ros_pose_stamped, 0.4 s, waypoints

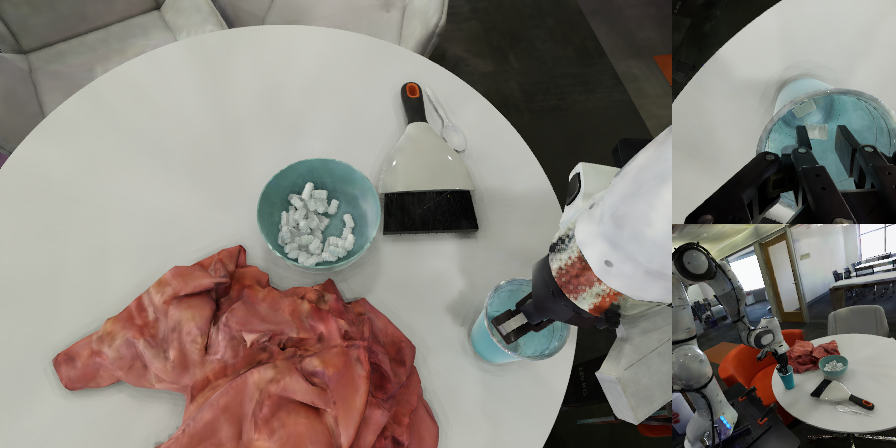R 394 19 96, 0 1 -100, 85 53 1, 26. Camera 599 162 606, 3 -45 -89, -100 -7 0
pose: {position: {x: 0.3936, y: 0.0190, z: 0.0965}, orientation: {x: -0.483, y: -0.876, z: -0.006, w: 0.003}}
gripper: {position: 0.0256}

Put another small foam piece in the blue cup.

pose: {position: {x: 0.4011, y: 0.0158, z: 0.1357}, orientation: {x: -0.482, y: -0.876, z: -0.001, w: 0.002}}
gripper: {position: 0.0339}
